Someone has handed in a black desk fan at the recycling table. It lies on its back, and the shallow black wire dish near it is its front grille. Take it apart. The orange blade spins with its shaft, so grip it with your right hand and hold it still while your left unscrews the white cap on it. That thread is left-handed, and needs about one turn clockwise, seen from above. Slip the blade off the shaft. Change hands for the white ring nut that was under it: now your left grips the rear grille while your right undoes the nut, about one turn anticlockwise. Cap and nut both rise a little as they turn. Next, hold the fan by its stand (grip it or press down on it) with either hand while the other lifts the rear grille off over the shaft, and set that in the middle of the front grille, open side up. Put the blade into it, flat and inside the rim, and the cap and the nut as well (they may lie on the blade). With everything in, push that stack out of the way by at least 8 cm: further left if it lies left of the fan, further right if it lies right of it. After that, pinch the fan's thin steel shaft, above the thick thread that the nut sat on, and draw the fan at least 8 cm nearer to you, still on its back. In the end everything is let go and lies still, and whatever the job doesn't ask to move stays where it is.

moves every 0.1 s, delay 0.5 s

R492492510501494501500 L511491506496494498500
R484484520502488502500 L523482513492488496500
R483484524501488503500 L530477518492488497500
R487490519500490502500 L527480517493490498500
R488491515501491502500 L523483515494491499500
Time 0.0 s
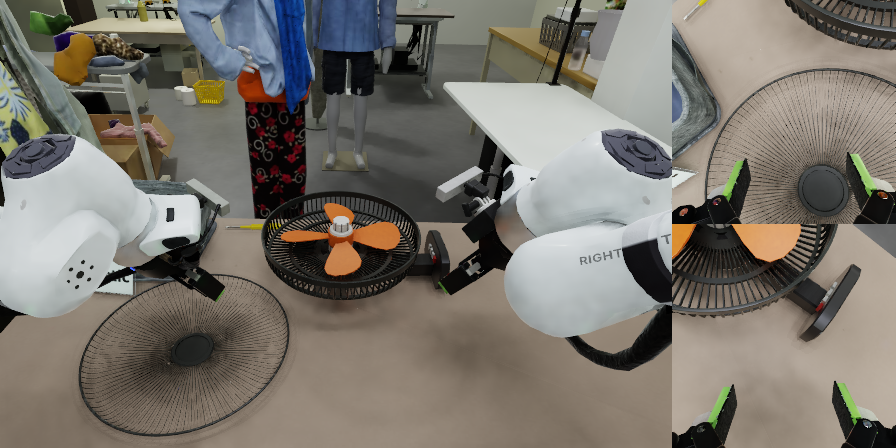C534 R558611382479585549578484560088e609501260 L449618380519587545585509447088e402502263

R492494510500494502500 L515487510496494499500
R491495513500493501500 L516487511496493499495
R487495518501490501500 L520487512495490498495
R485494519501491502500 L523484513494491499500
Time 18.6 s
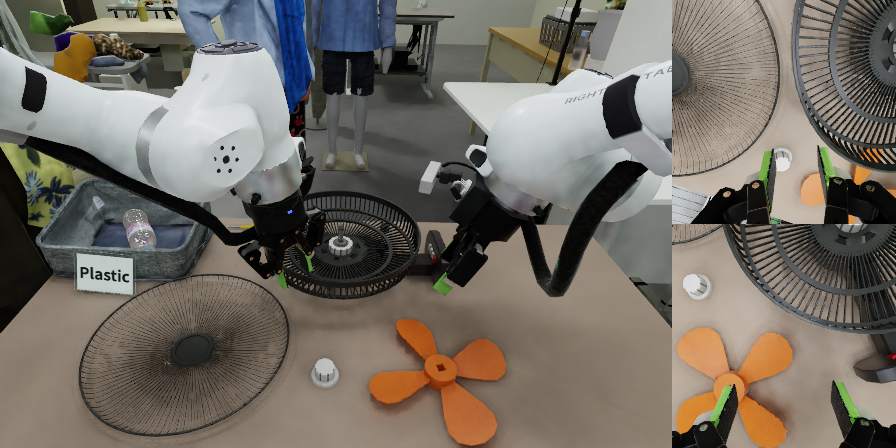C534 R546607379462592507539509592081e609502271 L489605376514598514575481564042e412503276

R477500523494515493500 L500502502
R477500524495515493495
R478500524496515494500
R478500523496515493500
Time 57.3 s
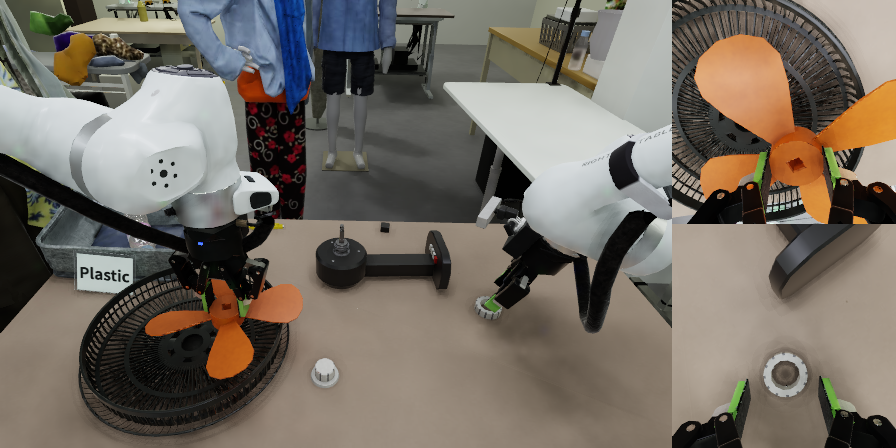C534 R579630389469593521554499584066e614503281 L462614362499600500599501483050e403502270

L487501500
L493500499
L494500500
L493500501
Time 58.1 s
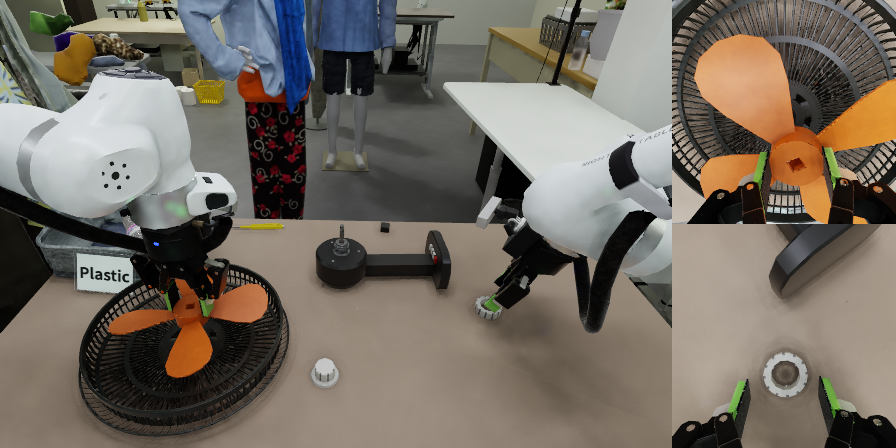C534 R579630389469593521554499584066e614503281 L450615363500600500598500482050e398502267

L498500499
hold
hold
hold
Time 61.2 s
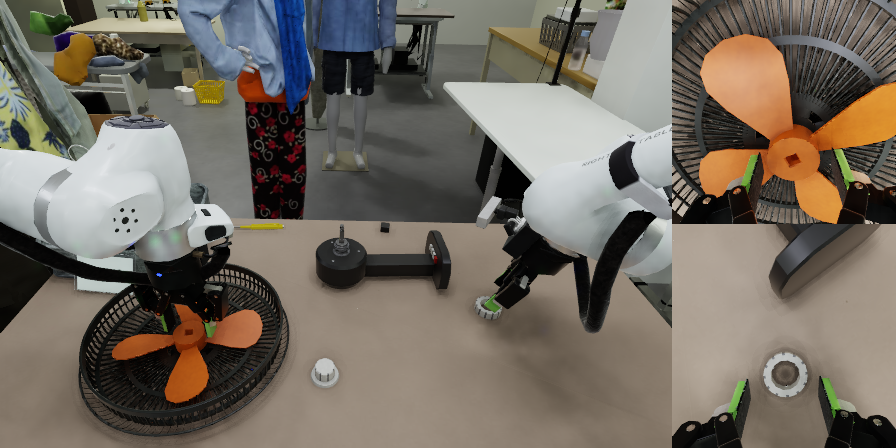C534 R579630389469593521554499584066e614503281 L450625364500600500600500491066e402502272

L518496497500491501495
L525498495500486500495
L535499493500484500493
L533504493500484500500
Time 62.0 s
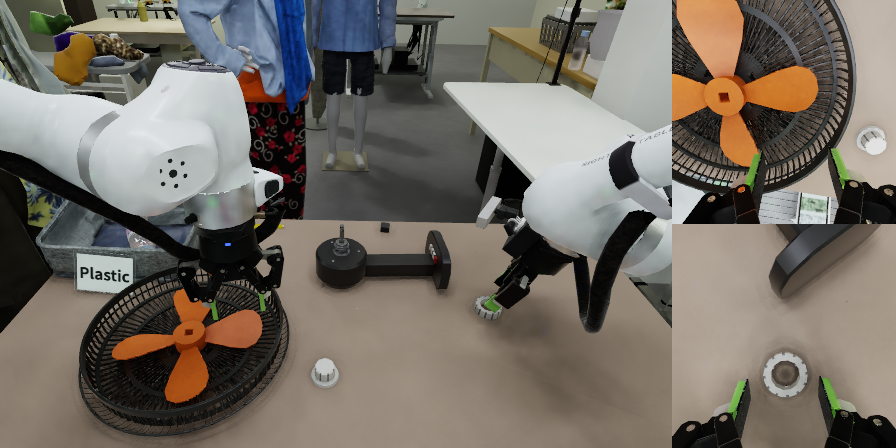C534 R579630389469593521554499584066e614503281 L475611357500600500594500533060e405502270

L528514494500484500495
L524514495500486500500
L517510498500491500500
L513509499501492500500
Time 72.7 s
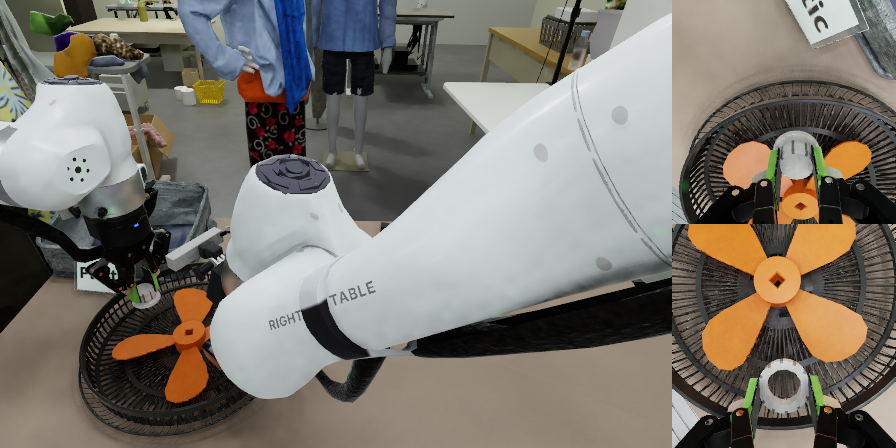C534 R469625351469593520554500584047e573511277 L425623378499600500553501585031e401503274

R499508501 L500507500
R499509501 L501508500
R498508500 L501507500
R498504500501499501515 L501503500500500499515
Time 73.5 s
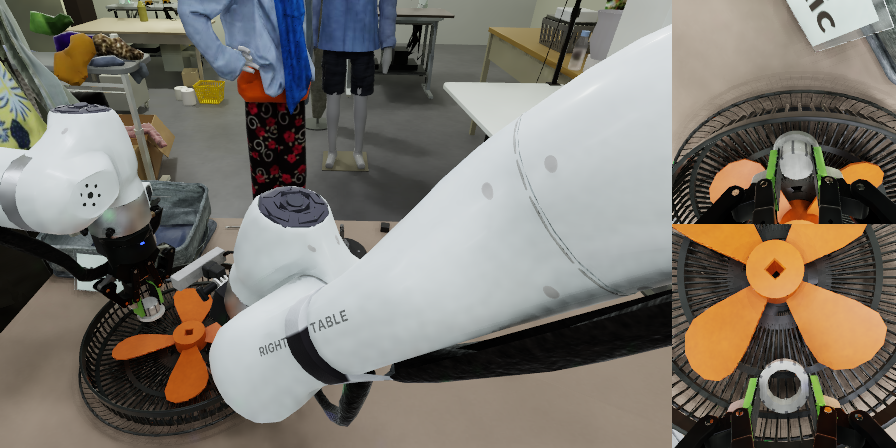C534 R469632351469593520554500584047e569513278 L425630378499600500553501585031e403503278

hold
hold
hold
hold
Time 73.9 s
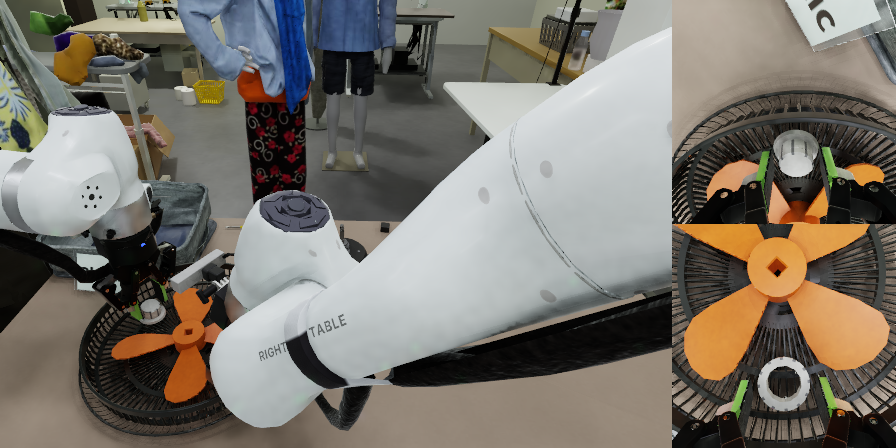C534 R469632351469593520553500585062e568513278 L426630378500600500553500585046e403503279

hold
R503484502499504499500 L501484500500496501500
R506468504499508499500 L502469500500491501500
R516462507499507498500 L509466499500491502500
R523470509499506499500 L515477498500493501500
R525478513499506499500 L520487499500494501500
R516484507500504499500 L513490500500496501500
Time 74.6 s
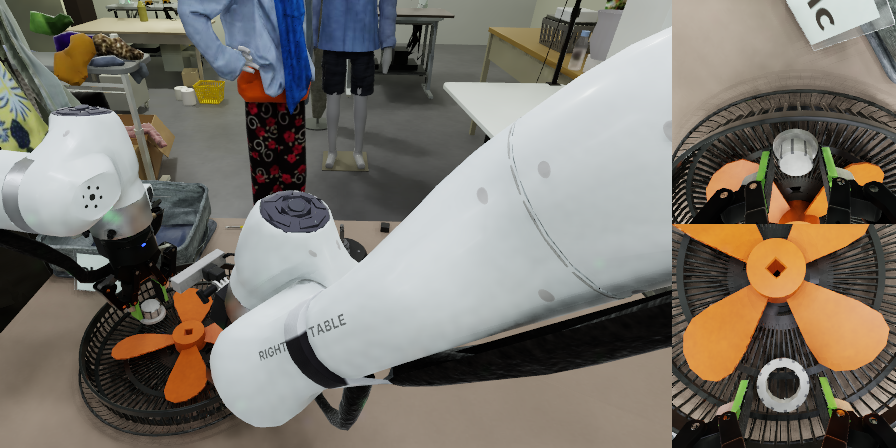C534 R469631351469593520555500583062e570512278 L426629379499600500550500586046e403503277

R517483507499504499500 L512493500500496501500
R522484511499505499500 L516497500500494501500
R529480515499505499500 L522497500500493501500
R521484508499503499500 L515498501500496501500
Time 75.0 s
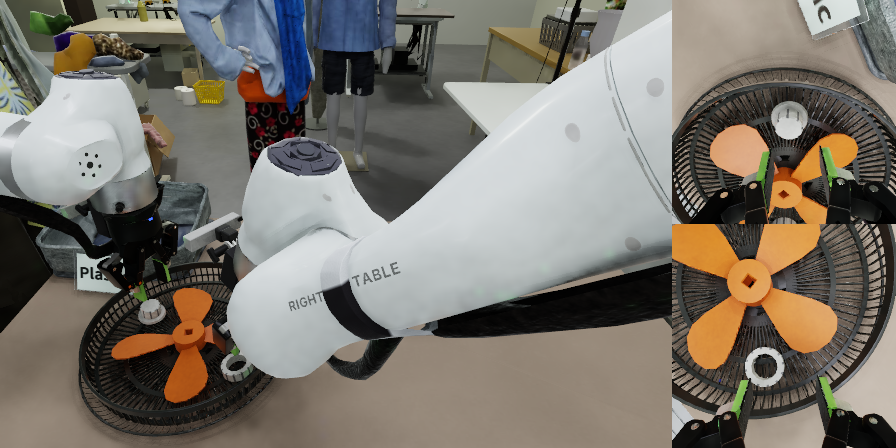C534 R476617356472593522563501577062e578508277 L432618378498600500540501592046e402503274

R519487507499504499493 L515499500500495501500
R522487511499507498493 L520499500500492501500
R525485513500506498495 L524499500500494501500
R525484512499506499495 L526499501500493502506
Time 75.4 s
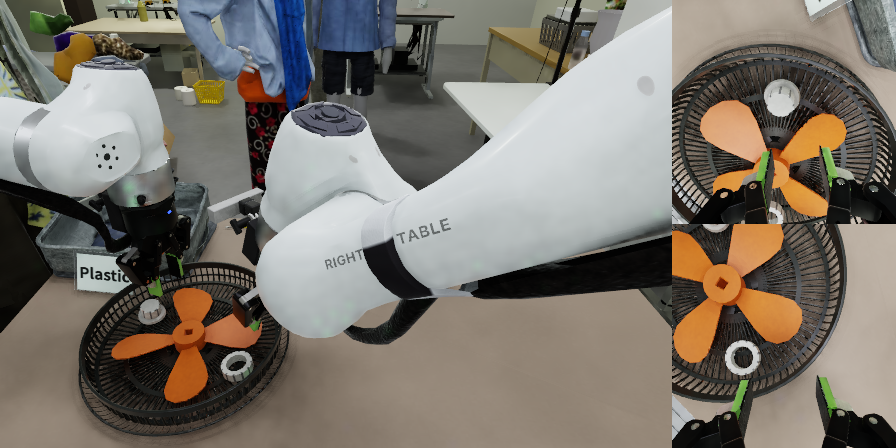C534 R484609361474594523568501573062e584506277 L439616378496600500532501595046e403503274

R525488512499508499495 L527500501500490502506
R531492517499509498492 L534500501500489502508
R531493516499509498500 L534500501500490502500
R531498515498509499492 L531500501500490502505
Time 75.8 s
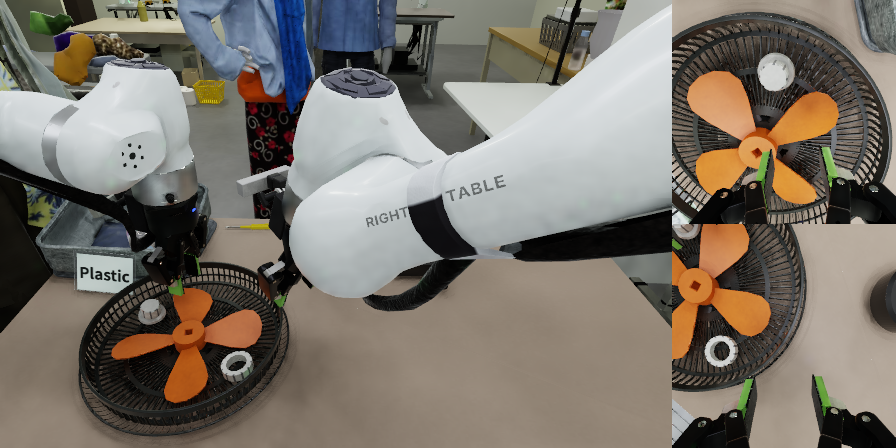C534 R493603366477594524573501568055e591504277 L447616379495600500524502597046e406503277

R531500516498509499500 L532501501500489502500
R531500516498509499500 L532503502500489502505
R530500516499509498500 L532504502500490502500
R529499515499508498500 L531505501500490502500
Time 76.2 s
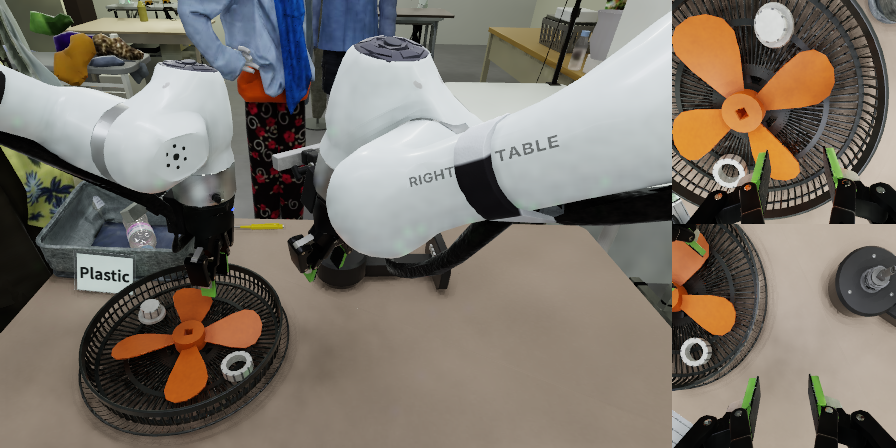C534 R502600372481595525580501559047e596503277 L458616379493600499510502599054e410504280

R526499513499508499500 L528505501501491502500
R517499507499505500500 L518504501501494502500
R511500504499504499500 L514502501500495501500
R509501503499505499500 L513502501500494501500
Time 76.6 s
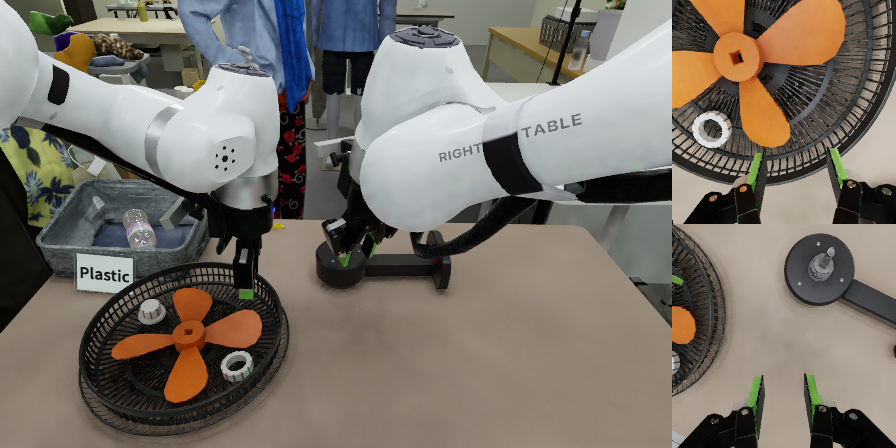C534 R515600379485596525588501548040e599503277 L472617379491600498494502600060e417506286

R510500505499505499500 L515503501500495501500
R508500504499503499500 L513503500500496501500
R505500502 L506500501
R502501500 L505500500500497501500
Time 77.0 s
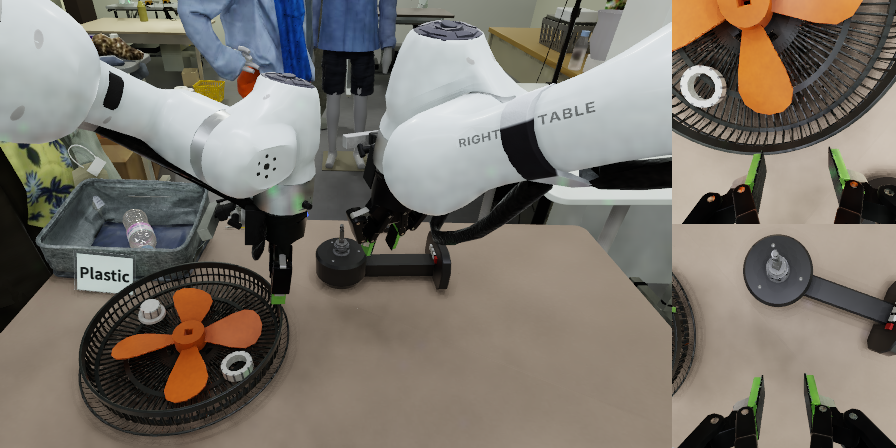C534 R524599384489596525592501539040e601503278 L482619379488599497481501598061e423509290

L506502500500496501500
L508502500500496501500
L507501501500496501500
L507500500500496501500
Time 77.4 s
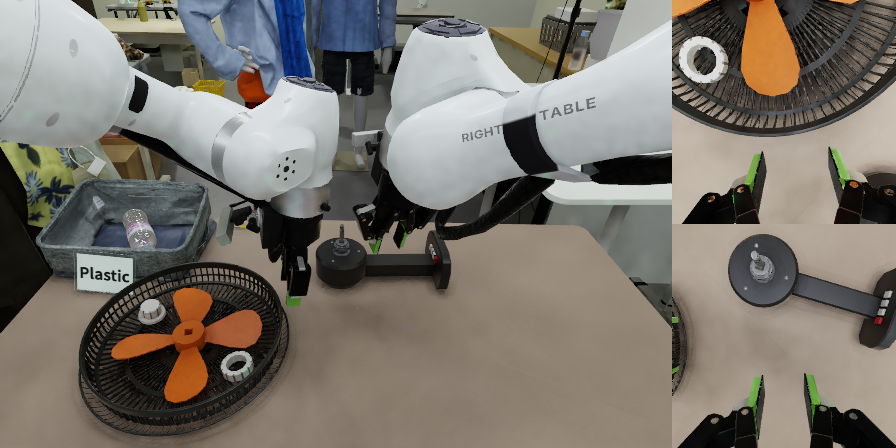C534 R527599386491597524594500534040e601503278 L487621379488599496476500597061e426511292

L505500500
hold
hold
hold
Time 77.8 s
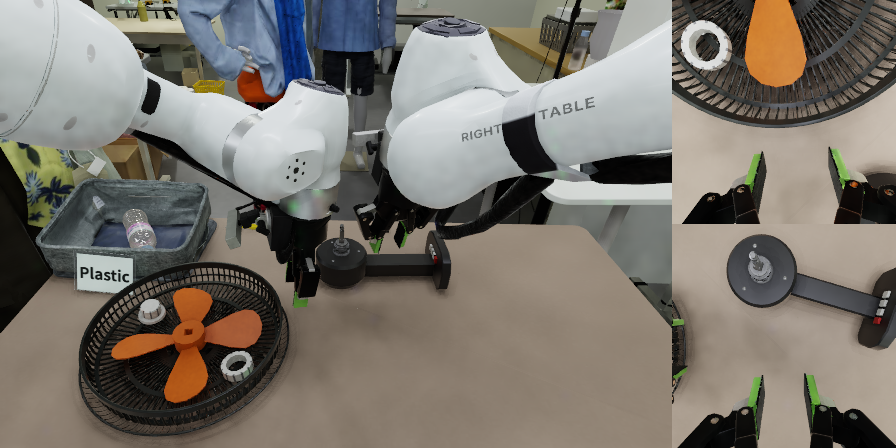C534 R527599386491597524594500534040e600503278 L490621379487599496470500595061e427512294

hold
hold
L498509501
L496519503
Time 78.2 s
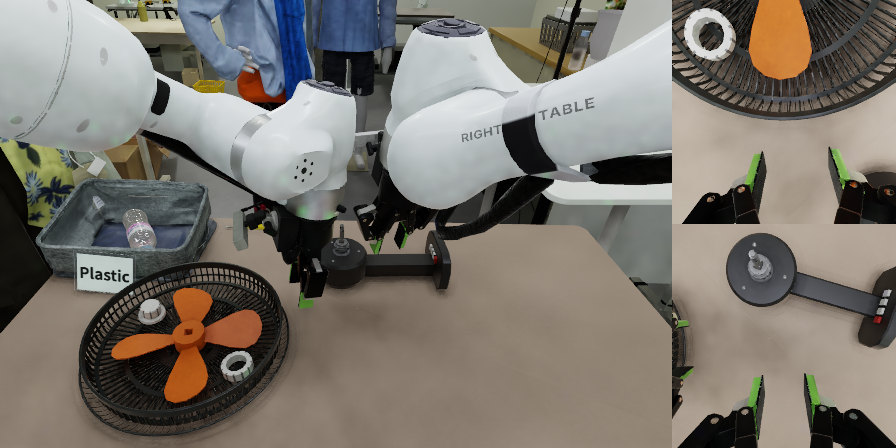C534 R527600386491597524594500534040e600503278 L491622380486599495468500595061e429513295

L498528504
L500528503
L502525501
L501525501
L490516497
L479505493
L472497491
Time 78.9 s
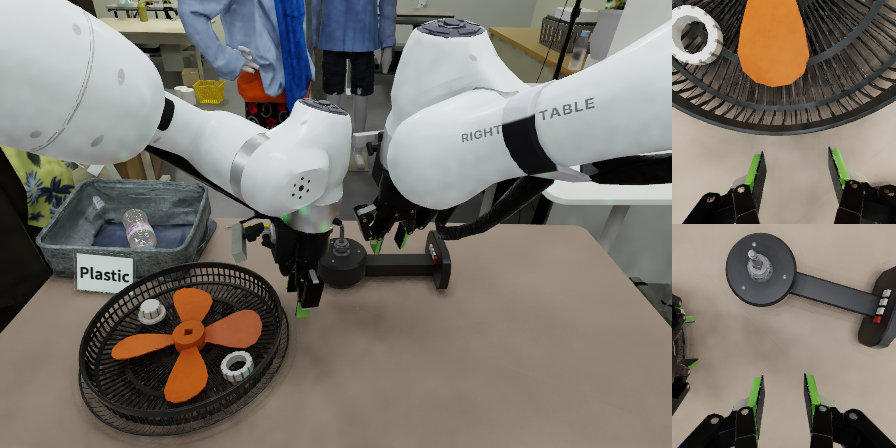C534 R527600386491597524594500534040e600503278 L490631380486599495468500595061e430515297

L473498491
L473502491
L474501491
L472499490
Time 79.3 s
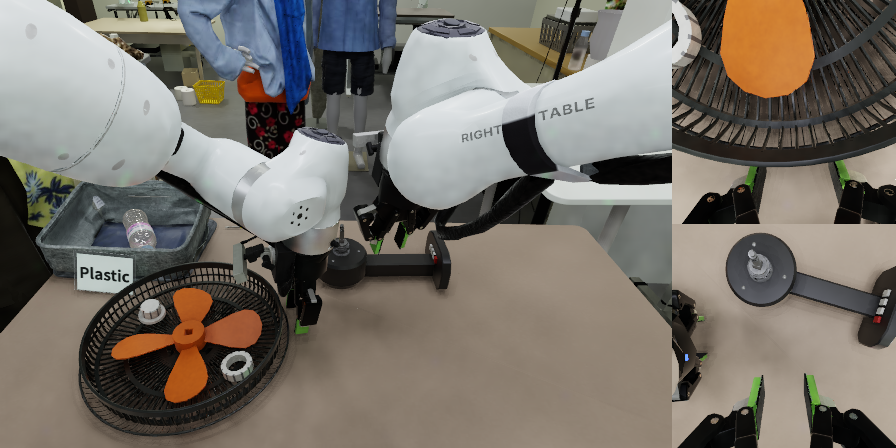C534 R527600386491597524594500534040e600503278 L486638379486599495468500595061e431515298

L475500491
L484501495
L488501496
L488501496
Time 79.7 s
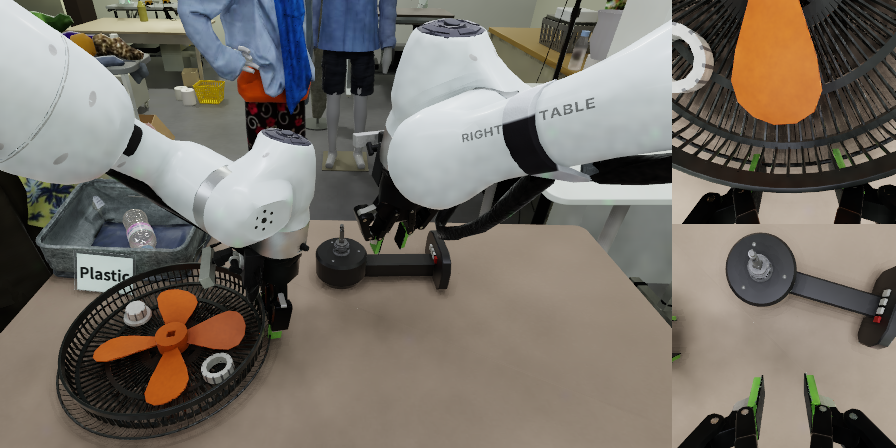C534 R527600386491597524594500534040e600503278 L476637376486599495468500595061e425511294

L486501495
L488500497
L494500498
L495500498
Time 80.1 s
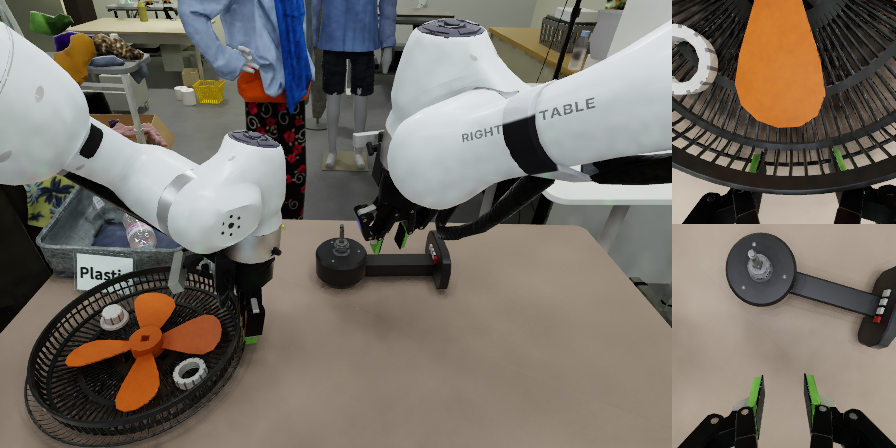C534 R527600386491597524594500534040e600503278 L467637373486599495468500595061e420508289

L494500498
L492500498
L491500498
L493501498
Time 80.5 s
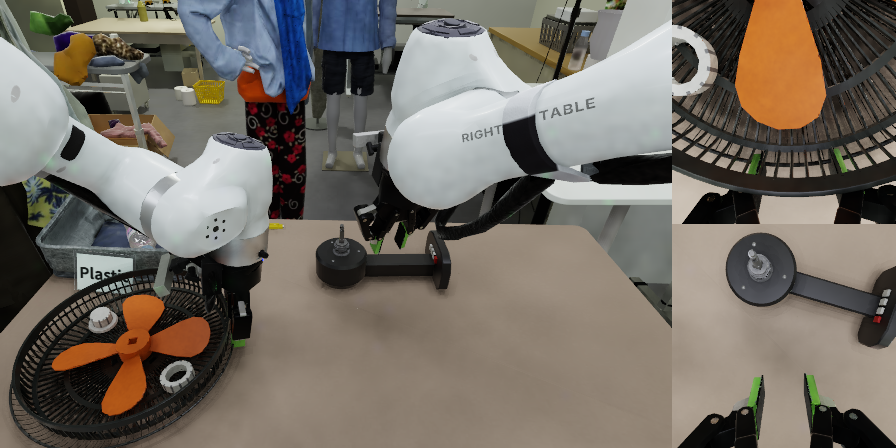C534 R527600386491597524594500534040e600503278 L463637371486599495468500595061e418507288

L496501499
hold
hold
hold
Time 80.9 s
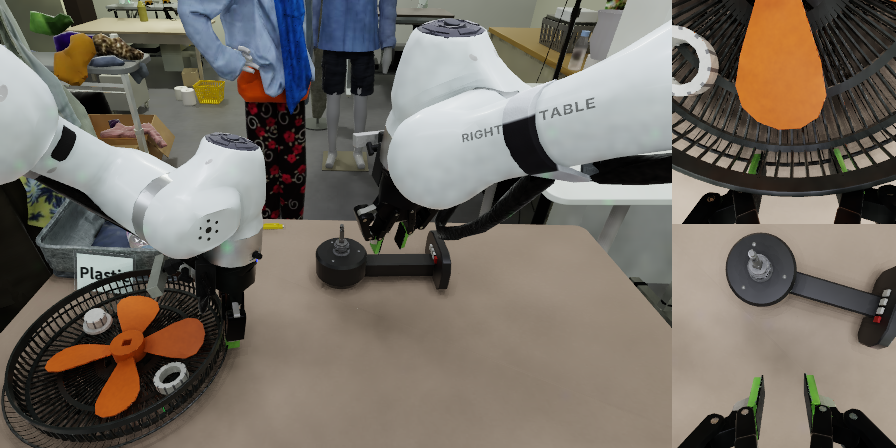C534 R527600386491597524594500534040e600503278 L460637370486599495468500595061e417507287

R494500511500504500500 L504486500
R487500521500507500500 L508473501
R482501526500507499500 L507462496
R483502522500506499500 L502464492
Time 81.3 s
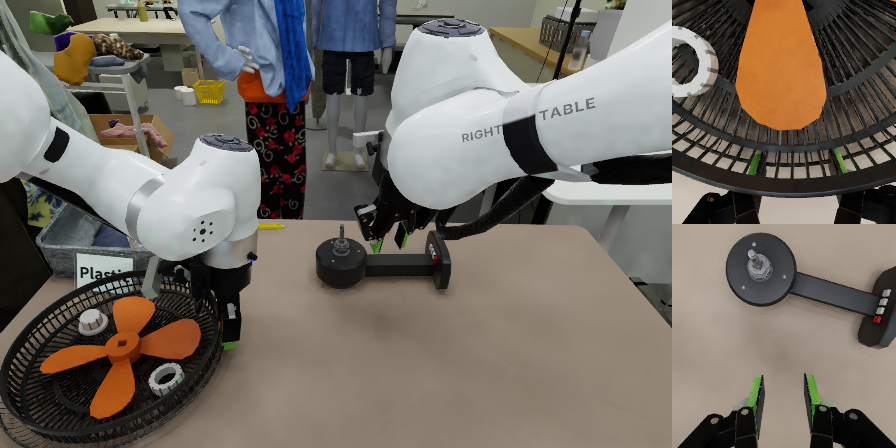C534 R527600386491597524594500534040e598503279 L460637370486599495468500595061e416506285

R489500518500505500500 L499470491
R490500518499505501500 L499469491
R488502519499505500500 L499467490
R486503520500505500500 L499467490
R484505522500506500500 L499482494
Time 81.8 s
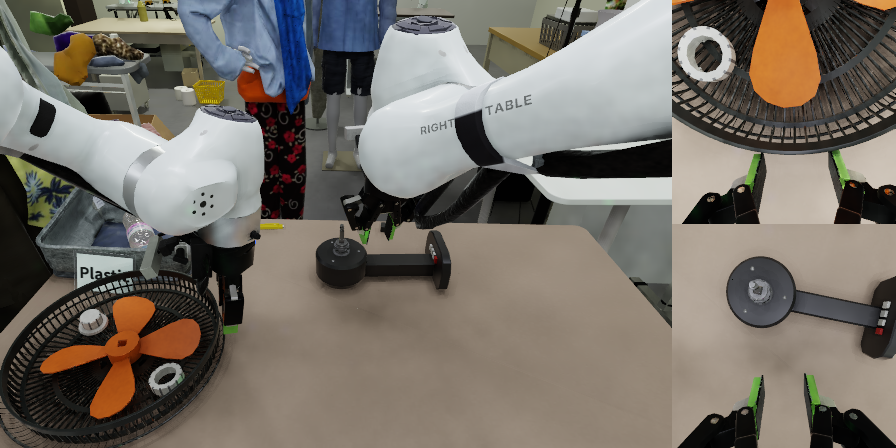C534 R522600394494597526597499524040e590506282 L462624369486599495468500595061e413505281

R485505522500506500500 L501497498
R488505517499504500500 L502504500
R489505513499504500500 L502501501
R492505512499504501500
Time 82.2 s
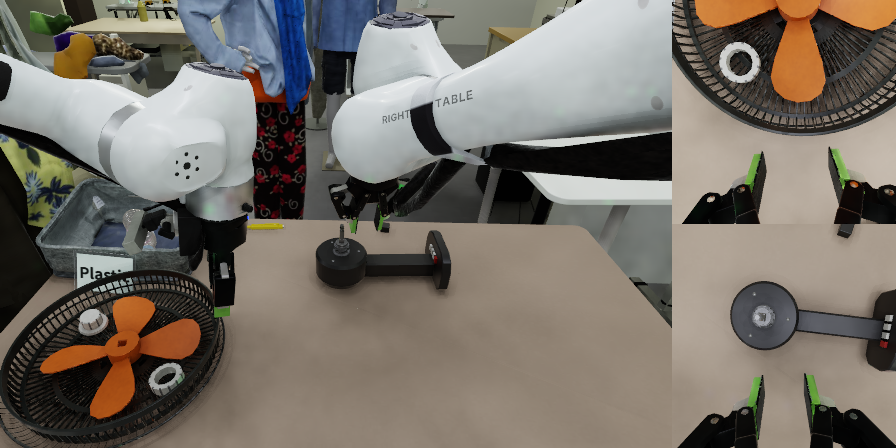C534 R517600401496597526599499517040e581510286 L461610366486599496468500595061e408503275

R492506513500503500500
R492507510500503500500
R495503506
R496503505499502501500
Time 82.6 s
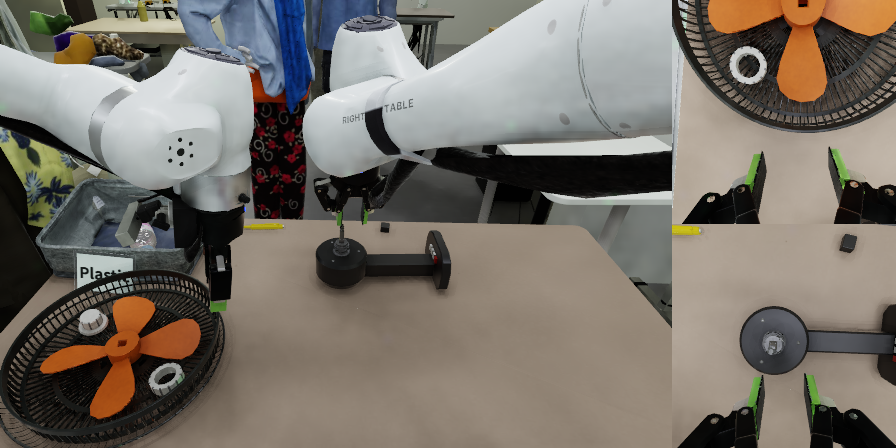C534 R513602408498597526600499509040e573515291 L461609365486599496468500595061e407503273

R496504506499503501500
R495506507500503500500
R494506506500503500500
R495504505499503500500
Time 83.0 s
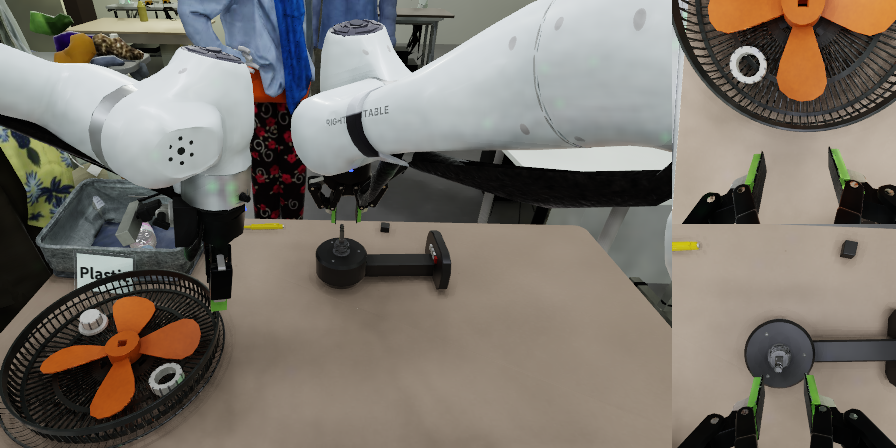C534 R511603412500596527600499505040e570518293 L461609365486599495468500595061e407503273

R497502504
R498502502
R499503500
R499503500
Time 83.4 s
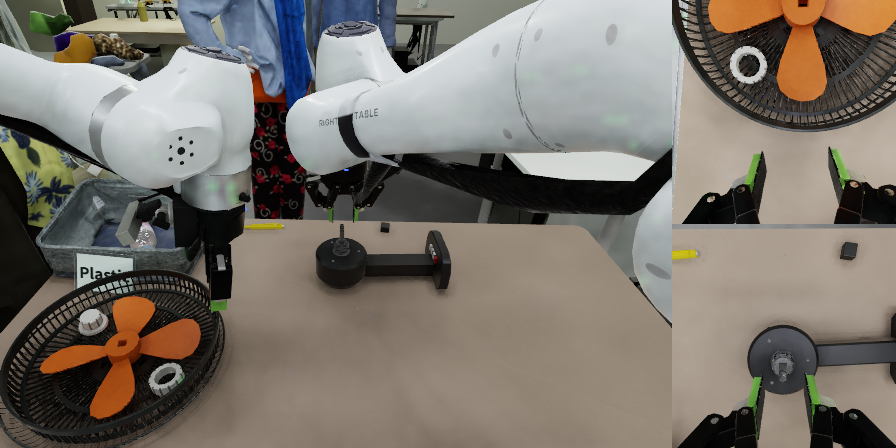C534 R509604414500596526600499501040e568520295 L461609365486599495468500595061e407503273

R499502501
R499502501
R499501501
hold
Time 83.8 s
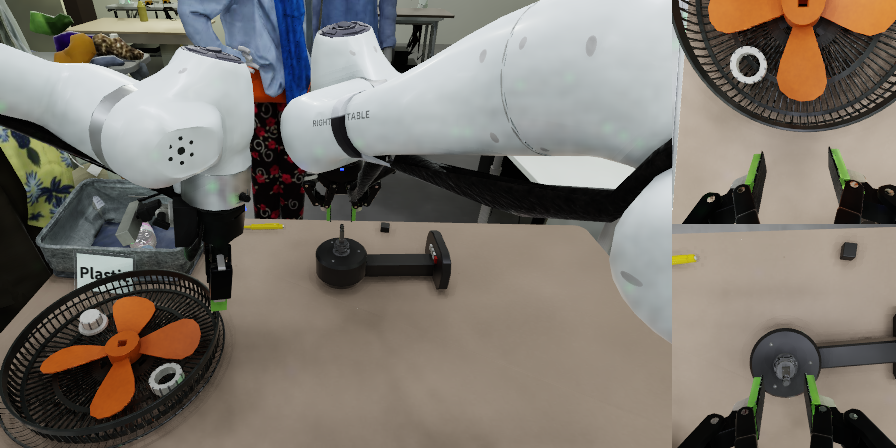C534 R509605415501597526600499499040e567522296 L461609365486599495468500595061e407503273

R499509501
R501516501
R501518501
R501513500
R500508500
R501508500
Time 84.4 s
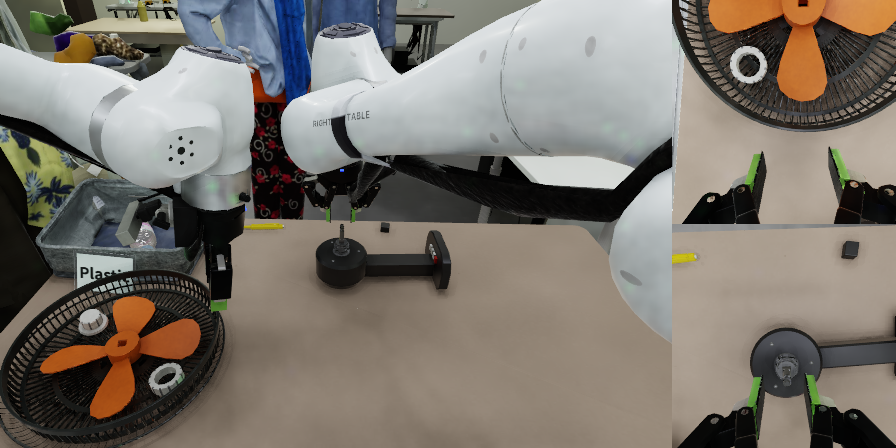C534 R509606415501597525600499499040e566522296 L461609365486599495468500595061e407503273

R500508500
R500507500
R501507500
R501507500
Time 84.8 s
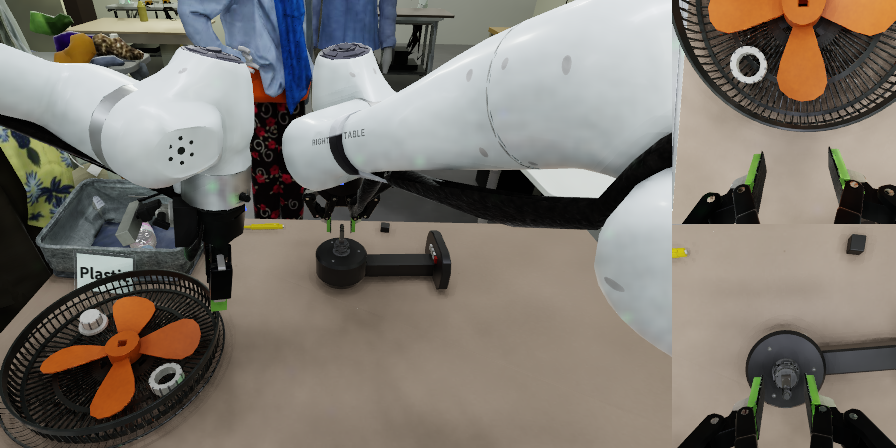C534 R509612415501597525600499499040e565523297 L461609365486599495468500595061e407503273

R500504500500500501460
R500501500500500501460
R501499500500500500464
R500500499500500500474
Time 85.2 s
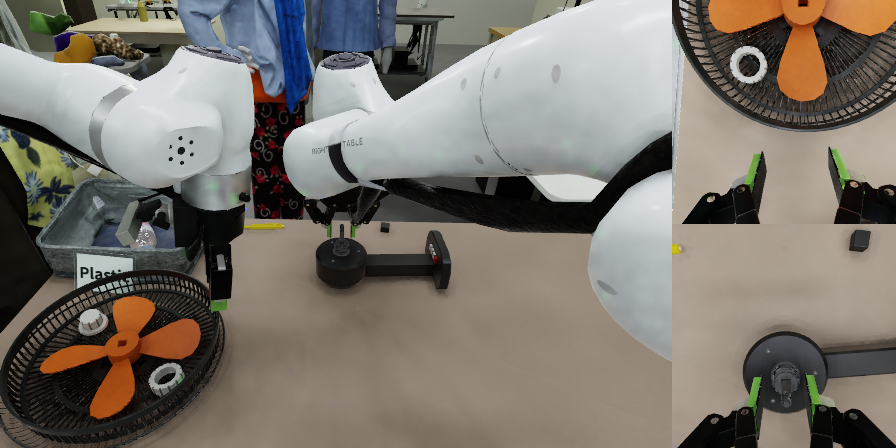C534 R509615415501597525600499499040e565524297 L461609365486599495468500595061e407503273

R500500499500500500484
R500499499500500500490
R500499499500500500490
R500497499500500500490
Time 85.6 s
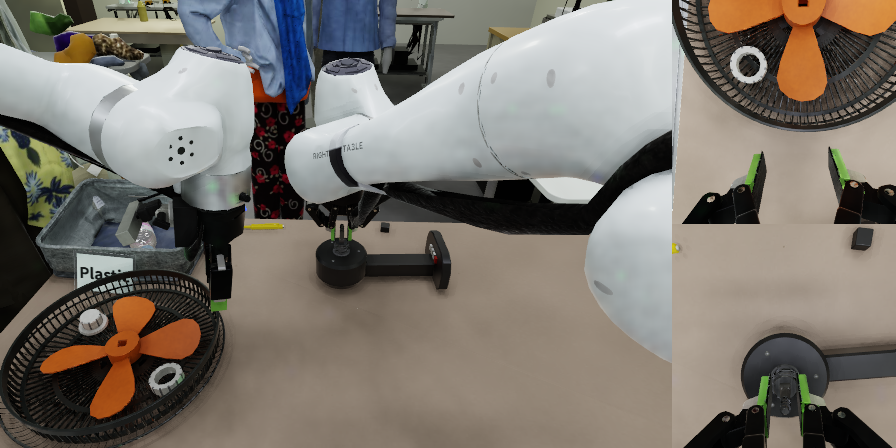C534 R509616415500597526600500499016e565524298 L461609365486599495468500595061e407503273

R500495499
R500495488
R499495477
R499495470
R500495472
R502495476
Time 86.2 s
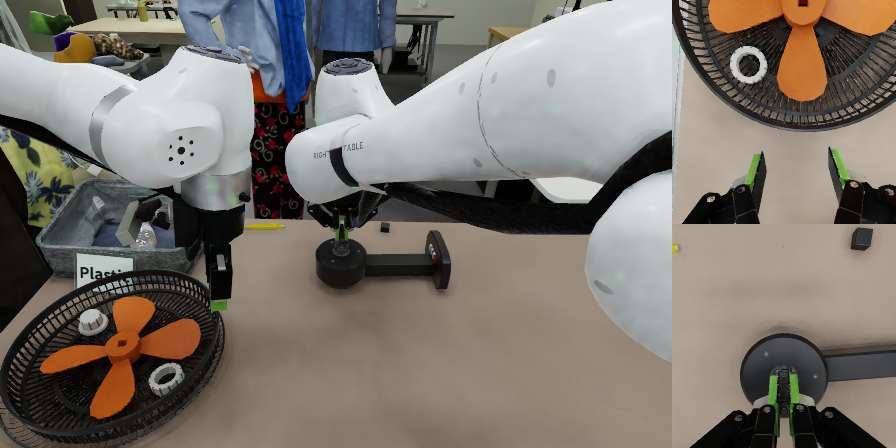C534 R509616415500597525600500499010e565523296 L461609365486599495468500595061e407503273

R502495475
R501495474
R500495474
R500495475
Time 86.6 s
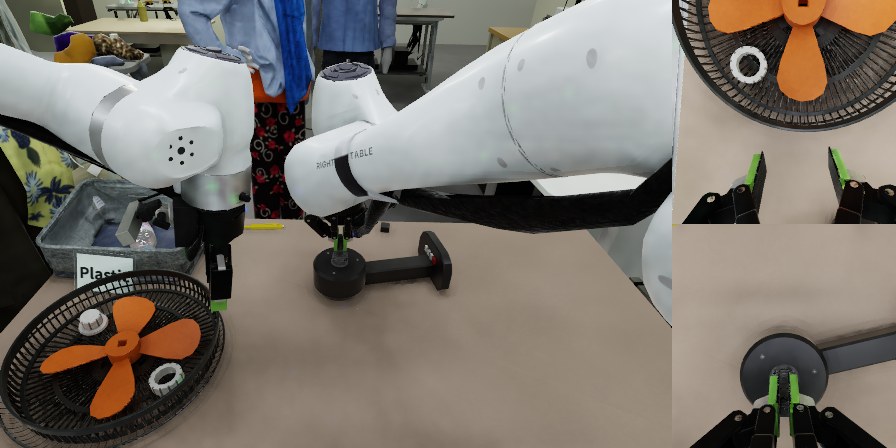C534 R509616406500597525600500499010e568519292 L461609365486599495468500595061e407503273

R500494475
R500494486
R501494489
R501494491
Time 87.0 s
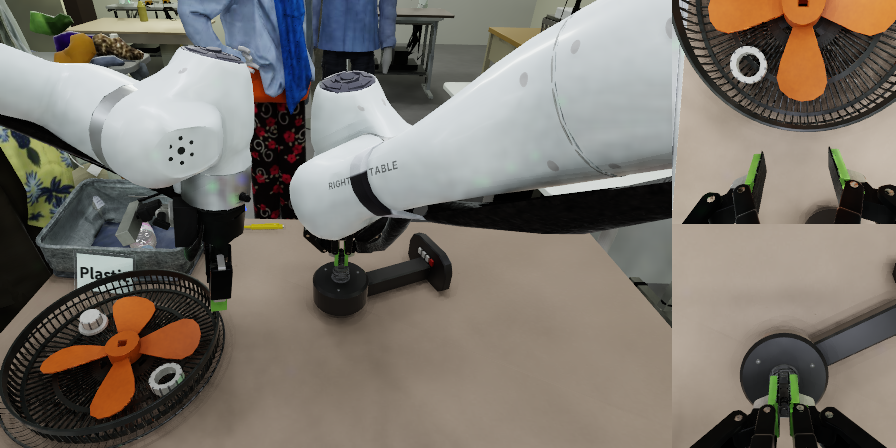C534 R509616393500597525600500499010e574513286 L461609365486599495468500595061e407503273

R500494487
R500494491
R500494496
R500494497
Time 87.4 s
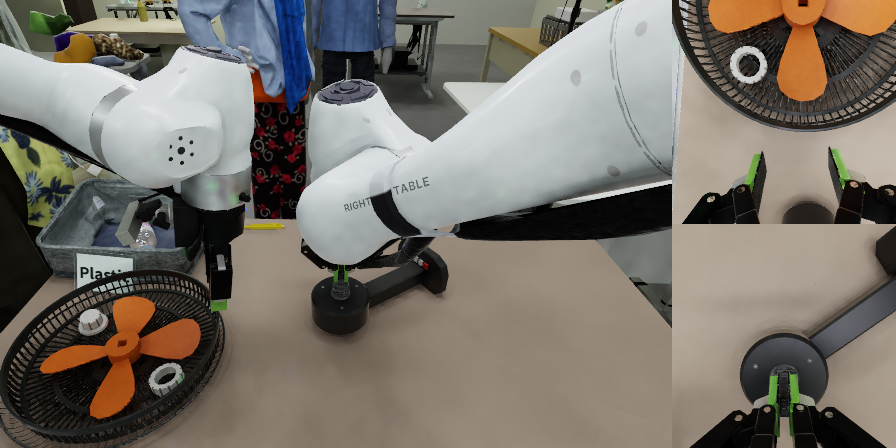C534 R509616385501597525600500499010e578510282 L461609365486599495468500595061e407503273

R500494495
R499494495
R499494497
R499497500
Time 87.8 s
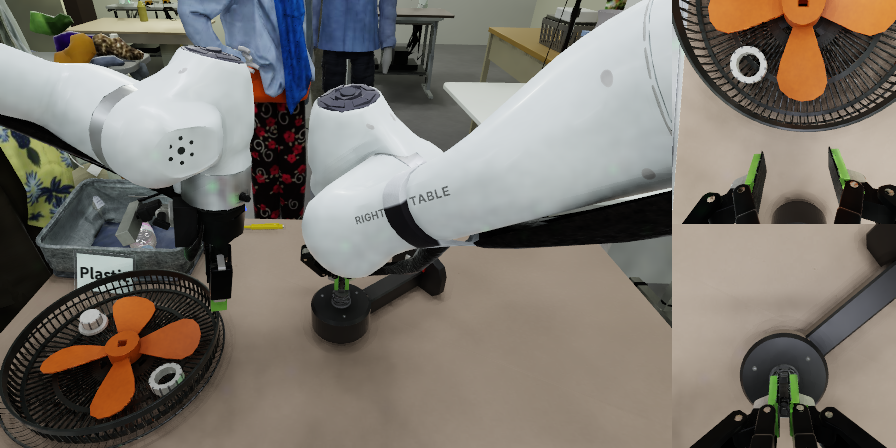C534 R509616380501597525600500499010e581508281 L461609365486599495468500595061e407503273

R500499502
R500499503501500500529
R500499503501500500529
R500499503501500500528
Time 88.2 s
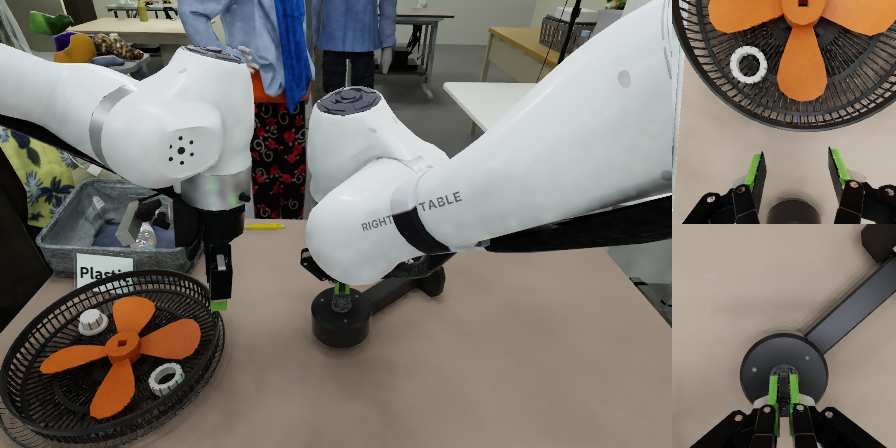C534 R509616377501597525600500499010e582507280 L461609365486599495468500595061e407503273

R501500501500500500518
R501500501500500500508
hold
hold
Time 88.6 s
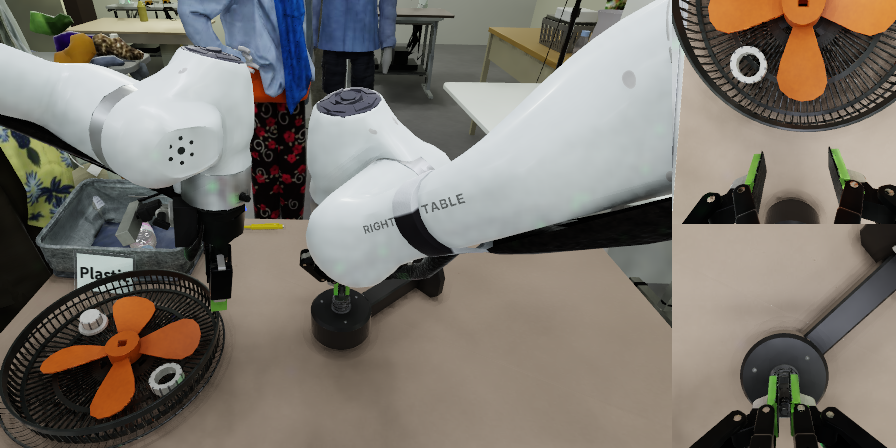C534 R509616377500597526600500499022e583507280 L461609365486599495468500595061e407503273

hold
R500487500
R501475500
R507461493
